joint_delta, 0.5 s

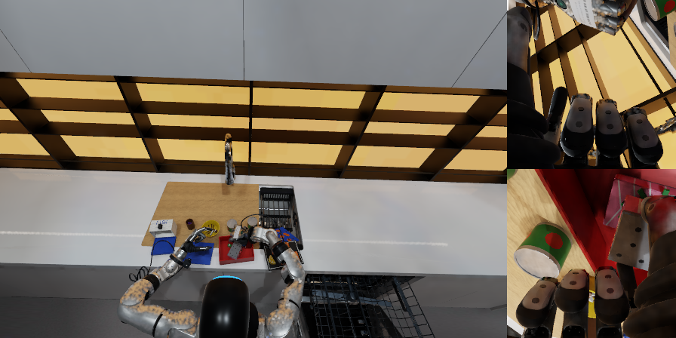R joints -72 -33 54 31 -32 -41 29, 349 5 60, -1 -1 -100, -37 -93 2, 43, tips -8 -67 143, -8 -126 145, 3 -82 91, 19 -84 92, 32 -91 84. L joints -51 85 -85 0 -45 -53 19, 309 117 174, 3 -100 0, 94 2 33, 58, tips -8 66 141, -8 140 142, 6 89 85, 19 95 84, 32 100 78. Camera -66 -42 963, 71 -1 -71, 1 -100 3

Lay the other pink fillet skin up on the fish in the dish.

R507518507553457516442486t500501500i500500500l500500500 L514552483363494696697503t500501500i500499500r500500500
